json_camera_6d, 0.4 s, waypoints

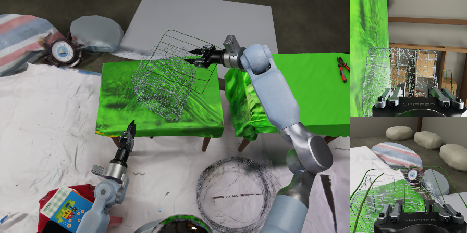R 56 -245 1100, -73 -17 66, 48 -81 32, 42. L -171 33 1126, 24 -83 50, -5 -52 -85, 36. Camera 1231, 0 -42 -91
{"right": {"position": [0.056, -0.245, 1.100], "rotation": [-0.481, -0.553, -0.680, 0.482, -0.815, 0.322], "gripper": 0.042}, "left": {"position": [-0.171, 0.033, 1.126], "rotation": [-0.969, -0.184, 0.166, -0.047, -0.523, -0.851], "gripper": 0.036}}

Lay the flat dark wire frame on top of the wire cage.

{"right": {"position": [-0.007, -0.249, 1.119], "rotation": [-0.487, -0.542, -0.686, 0.458, -0.826, 0.328], "gripper": 0.000}, "left": {"position": [-0.171, 0.033, 1.126], "rotation": [-0.969, -0.184, 0.167, -0.047, -0.523, -0.851], "gripper": 0.036}}
